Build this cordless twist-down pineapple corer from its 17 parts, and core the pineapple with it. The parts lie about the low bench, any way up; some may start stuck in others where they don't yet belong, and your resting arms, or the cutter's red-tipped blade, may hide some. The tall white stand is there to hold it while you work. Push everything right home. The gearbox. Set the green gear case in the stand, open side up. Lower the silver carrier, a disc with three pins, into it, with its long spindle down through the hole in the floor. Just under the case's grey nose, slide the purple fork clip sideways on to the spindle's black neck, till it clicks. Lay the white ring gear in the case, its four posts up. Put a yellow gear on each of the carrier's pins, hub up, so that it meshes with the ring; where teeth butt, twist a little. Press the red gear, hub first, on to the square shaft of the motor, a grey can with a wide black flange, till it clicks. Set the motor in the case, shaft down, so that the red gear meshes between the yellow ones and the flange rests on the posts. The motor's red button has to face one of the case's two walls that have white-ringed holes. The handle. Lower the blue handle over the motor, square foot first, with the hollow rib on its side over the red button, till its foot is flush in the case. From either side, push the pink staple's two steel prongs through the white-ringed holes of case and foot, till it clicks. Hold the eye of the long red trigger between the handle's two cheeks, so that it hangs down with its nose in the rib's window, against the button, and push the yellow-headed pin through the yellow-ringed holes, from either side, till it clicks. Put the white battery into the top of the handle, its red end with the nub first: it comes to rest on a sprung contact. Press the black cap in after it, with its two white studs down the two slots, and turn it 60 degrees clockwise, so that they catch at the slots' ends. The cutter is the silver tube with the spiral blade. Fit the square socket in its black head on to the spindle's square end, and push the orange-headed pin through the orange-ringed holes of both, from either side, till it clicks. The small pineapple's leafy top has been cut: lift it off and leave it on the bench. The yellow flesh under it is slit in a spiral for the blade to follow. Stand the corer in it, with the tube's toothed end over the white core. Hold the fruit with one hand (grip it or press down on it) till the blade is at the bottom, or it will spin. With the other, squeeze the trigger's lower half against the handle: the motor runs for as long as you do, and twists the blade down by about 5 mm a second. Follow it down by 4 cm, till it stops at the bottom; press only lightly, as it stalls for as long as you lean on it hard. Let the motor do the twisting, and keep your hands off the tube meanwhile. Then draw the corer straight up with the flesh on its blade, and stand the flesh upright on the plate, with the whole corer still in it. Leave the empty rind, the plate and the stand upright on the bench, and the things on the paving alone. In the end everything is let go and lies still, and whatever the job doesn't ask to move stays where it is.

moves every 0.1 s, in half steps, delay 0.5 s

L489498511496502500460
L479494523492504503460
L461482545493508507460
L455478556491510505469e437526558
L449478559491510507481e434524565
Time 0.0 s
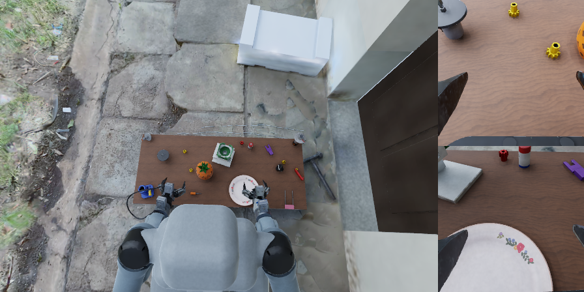C573 R545827307497557582600500504101e568751161 L435830306516558580598500480101e408752167

L449478559489510507491
L451480559489510507500
L447480563489510507500
L447482559489510507500e384468603
L443480562489510507500e348420624
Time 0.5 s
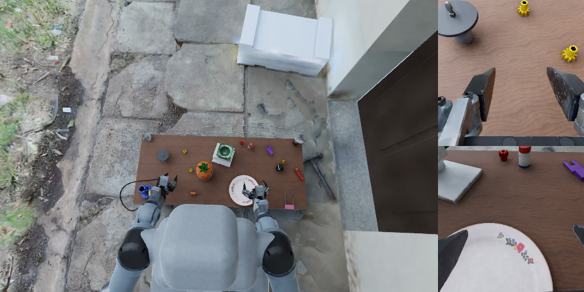C573 R545827307497557582600500504101e568751161 L427828314519567572596501473045e397756177

L446488553487512510500
L448490553485512510500
L446490553485510508500e416404619
L442488556487510510500
L444494553487510510500
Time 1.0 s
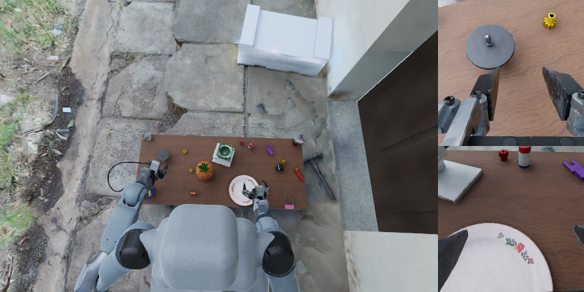C573 R545827307497557582600500504101e568751161 L415823328522576561593501464043e377752199

L444494553485510508500e468418601
L442492554485510508500e478422598
L437498558487510510500
L441506558487510510500
L440508554487508510500
